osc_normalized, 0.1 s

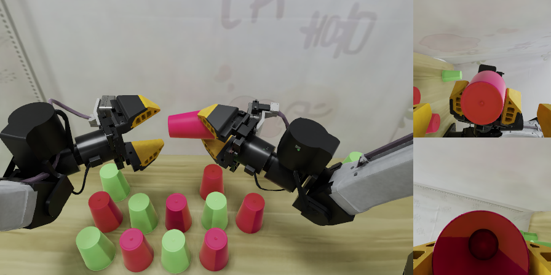R 276 30 216, 60 79 10, 23 -5 -97, 59. L 273 124 215, 45 -89 0, -6 -3 100, 87. Camera -84 56 544, 70 -6 -71, -6 -100 2

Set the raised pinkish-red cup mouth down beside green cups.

[-0.004, 0.016, 0.001, 0.024, 0.010, -0.010, 0.00, 0.008, -0.001, 0.009, -0.019, 0.006, 0.007, -0.87]
